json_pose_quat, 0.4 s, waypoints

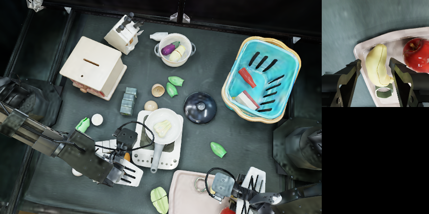R -165 -245 39, 2 13 -99, -97 24 1, 43. L -161 108 35, -2 -3 -100, 20 98 -3, 58. Camera -116 -11 714, 26 4 -96, 15 -99 0
{"right": {"position": [-0.165, -0.245, 0.039], "rotation": [0.049, -0.613, 0.787, 0.046], "gripper": 0.043}, "left": {"position": [-0.161, 0.108, 0.035], "rotation": [0.009, -0.101, -0.995, 0.015], "gripper": 0.058}}

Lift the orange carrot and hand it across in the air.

{"right": {"position": [-0.138, -0.185, 0.139], "rotation": [0.106, -0.604, 0.696, 0.374], "gripper": 0.058}, "left": {"position": [-0.159, 0.114, 0.026], "rotation": [0.002, -0.100, -0.995, 0.003]}}
